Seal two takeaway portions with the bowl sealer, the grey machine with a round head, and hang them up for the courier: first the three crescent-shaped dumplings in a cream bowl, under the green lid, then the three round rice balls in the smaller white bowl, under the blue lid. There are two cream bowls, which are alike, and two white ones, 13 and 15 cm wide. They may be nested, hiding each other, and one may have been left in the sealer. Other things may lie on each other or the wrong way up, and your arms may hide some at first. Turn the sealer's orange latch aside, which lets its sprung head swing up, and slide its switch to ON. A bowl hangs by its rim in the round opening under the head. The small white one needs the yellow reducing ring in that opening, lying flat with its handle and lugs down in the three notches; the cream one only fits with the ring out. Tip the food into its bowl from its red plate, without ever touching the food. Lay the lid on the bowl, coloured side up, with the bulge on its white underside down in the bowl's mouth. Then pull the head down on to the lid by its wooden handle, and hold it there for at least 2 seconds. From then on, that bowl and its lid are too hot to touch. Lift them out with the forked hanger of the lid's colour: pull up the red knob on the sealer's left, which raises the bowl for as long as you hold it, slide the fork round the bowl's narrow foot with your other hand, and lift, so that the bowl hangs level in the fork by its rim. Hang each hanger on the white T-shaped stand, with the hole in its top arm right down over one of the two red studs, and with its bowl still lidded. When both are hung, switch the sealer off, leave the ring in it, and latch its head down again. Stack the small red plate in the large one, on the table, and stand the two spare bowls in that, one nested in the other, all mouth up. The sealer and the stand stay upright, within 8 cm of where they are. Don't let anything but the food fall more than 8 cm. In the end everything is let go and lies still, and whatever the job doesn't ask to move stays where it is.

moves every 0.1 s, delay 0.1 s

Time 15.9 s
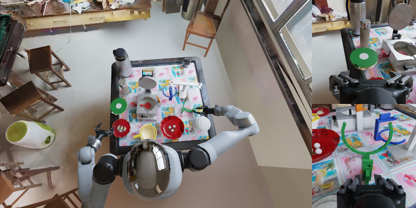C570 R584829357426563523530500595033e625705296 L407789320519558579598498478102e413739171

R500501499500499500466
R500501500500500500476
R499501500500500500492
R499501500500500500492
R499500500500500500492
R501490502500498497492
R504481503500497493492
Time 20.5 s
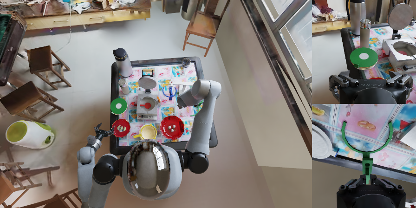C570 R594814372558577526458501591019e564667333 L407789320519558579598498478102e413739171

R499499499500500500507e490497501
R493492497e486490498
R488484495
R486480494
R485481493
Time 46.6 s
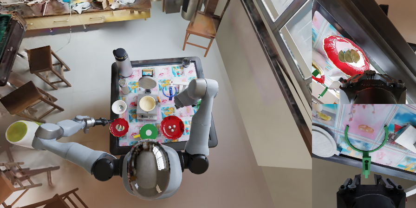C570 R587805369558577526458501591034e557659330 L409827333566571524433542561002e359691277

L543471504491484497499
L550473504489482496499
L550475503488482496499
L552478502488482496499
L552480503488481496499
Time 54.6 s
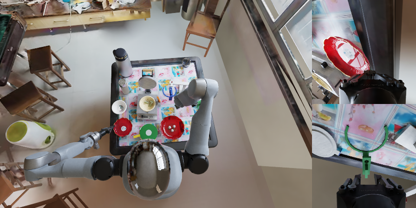C570 R587805369558577526458501591034e557659330 L409833324547568556413548513002e352699243

L500503498e500498510
Le500499506
hold
L501499501
hold
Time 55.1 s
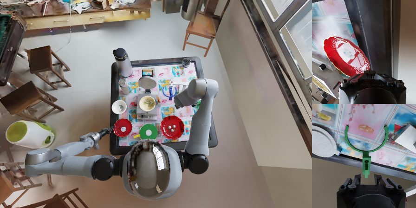C570 R587805369558577526458501591034e557659330 L409834324547569555413548513002e352698247

L501499500
L501499500
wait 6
L500499500500500500523
L500499500500500500523
L501500499500500500519
L501500498500500500506
L496493493
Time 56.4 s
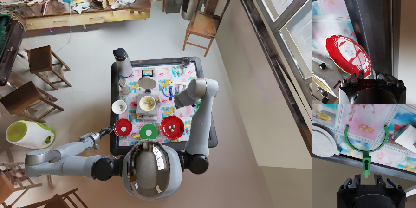C570 R587805369558577526458501591034e557659330 L409834324547568556413548514023e353699244

L491487487
L488483489
L490481492
L493487494
L497493495
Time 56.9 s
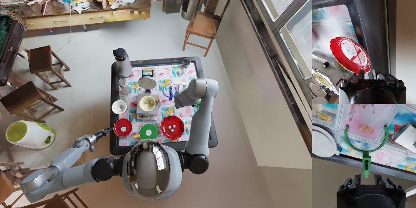C570 R587805369558577526458501591034e557659330 L404828318546569556413548514023e356703220

L500497498
L501499498
L501501498
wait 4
L514497498497503504500
L527493498494506508500
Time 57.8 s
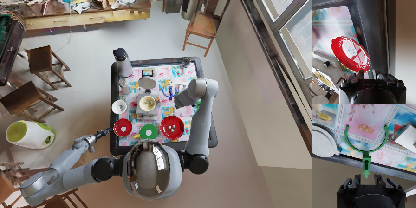C570 R587805369558577526458501591034e557659330 L404827317546570555413547513023e357703217

L549483502492509511500
L560480501489511515500
L570475502489514515500
L570474501489514515500
L567476500488514517500
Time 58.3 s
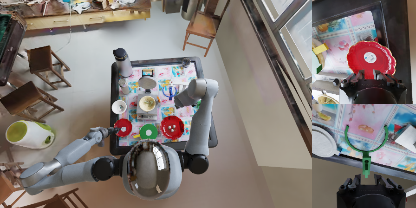C570 R587805369558577526458501591034e557659330 L427821316532589533406527520023e355700234

L567478499488515517500
L564479500489515517500
L560480501489514517500
L548483504492511513500
L536487509495508510500
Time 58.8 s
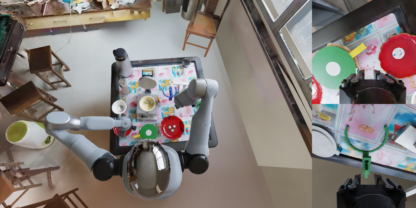C570 R587805369558577526458501591034e557659330 L457812313508600505408506538023e371689296

L519493507498504507500
L512496507500503504500
L503499504
L502499504
L499499503
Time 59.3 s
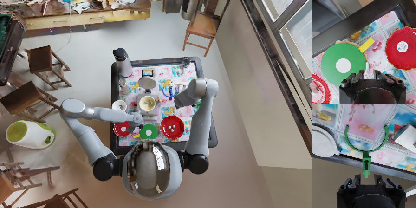C570 R587805369558577526458501591034e557659330 L465810314500600501410500543023e387686312

L499499502
L499499502
L500499502
L500499502
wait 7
L499511501
L499521501
L499526498
L500524498
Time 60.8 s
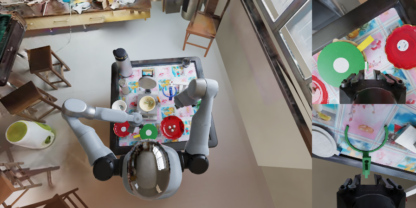C570 R587805369558577526458501591034e557659330 L465814316500600502410499543023e388688313

L500518499
L499512498
L500506499
L500503498e503496501
L500502499e502495501
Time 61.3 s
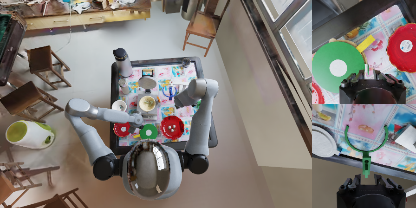C570 R587805369558577526458501591034e557659330 L465820315499600501410499543023e390692315

hold
hold
L500500499500499499476
L500501499500499499476
L500500499500500500485
